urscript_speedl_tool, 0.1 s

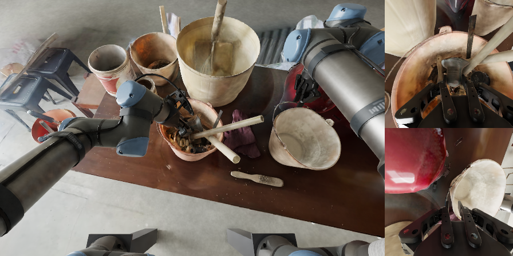R 420 587 395, 3 96 -28, 4 -28 -96, 27. L -13 645 315, 49 86 11, 45 -14 -88, 41. Camera 790, 0 90 43, 100 0 0

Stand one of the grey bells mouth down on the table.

speedl(in_tool([0.000, 0.000, 0.000, 0.00, 0.00, 0.00]), a=5) # right
rq_move(175) # right
speedl(in_tool([0.020, 0.000, -0.051, 0.00, 0.00, 0.00]), a=5) # left
rq_move(249) # left
